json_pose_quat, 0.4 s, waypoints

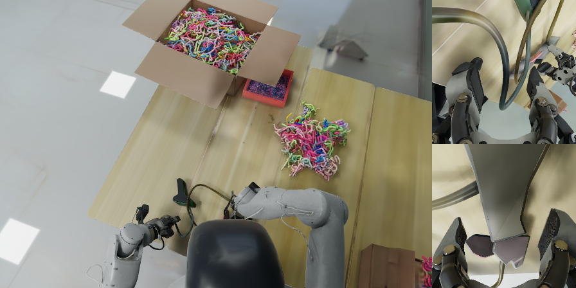R 397 -91 40, 10 7 -99, -65 -75 -12, 90. L 328 187 113, 41 -52 -75, 54 -52 66, 51. Camera 72 23 1318, 46 0 -89, 2 -100 1
{"right": {"position": [0.397, -0.091, 0.040], "rotation": [0.051, -0.935, 0.349, -0.037], "gripper": 0.090}, "left": {"position": [0.328, 0.187, 0.113], "rotation": [0.339, 0.867, 0.352, 0.097], "gripper": 0.051}}

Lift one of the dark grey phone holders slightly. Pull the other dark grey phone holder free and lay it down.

{"right": {"position": [0.397, -0.090, 0.026], "rotation": [0.050, -0.936, 0.346, -0.036]}, "left": {"position": [0.334, 0.180, 0.104], "rotation": [0.341, 0.866, 0.354, 0.095]}}
